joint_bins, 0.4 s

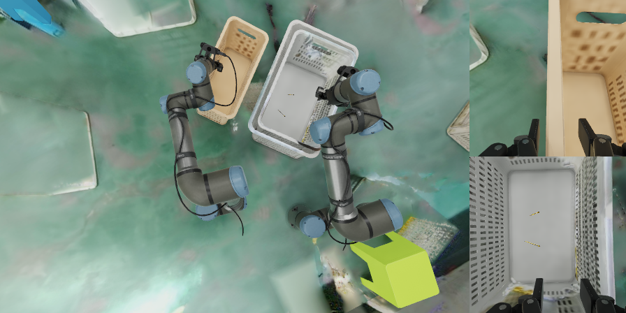R joints -62 -103 -58 -105 88 41, 586 -138 454, 10 -3 -99, -24 -97 1, 42. L joints -66 -109 -91 -42 73 32, 738 376 267, 56 -11 -82, -21 -98 -2, 45. Camera 258 250 1434, 3 -5 -100, 17 -98 6

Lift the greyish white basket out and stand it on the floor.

115 145 73 197 108 110 123 121 141 151 94 131 122 132
